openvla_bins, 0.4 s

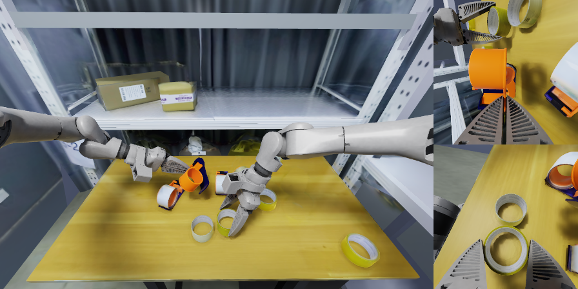R 38 274 636, -40 81 43, -26 -55 79, 94. L -124 106 734, 80 32 51, -58 65 50, 4. Base. Camera 649, 0 -82 -58

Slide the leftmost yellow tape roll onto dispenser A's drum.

120 74 103 133 125 145 128 128 128 128 128 128 128 0 128 128 128
